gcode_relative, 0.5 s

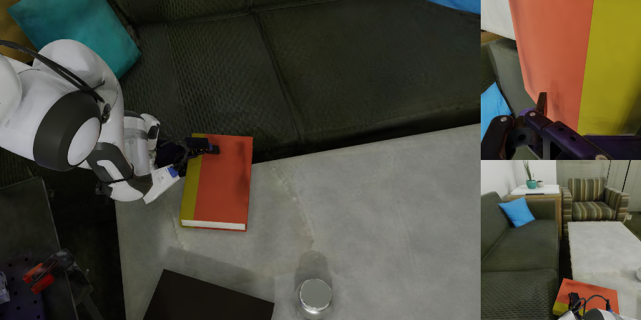R 526 401 14, 84 -5 -54, -51 26 -82, 89. Camera 315 -312 1093, 21 52 -83, 92 -38 0

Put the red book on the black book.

G91 G1 X-1.2 Y0.5 Z22.3 A-1.3 B-2.5 C-0.4 S40.2
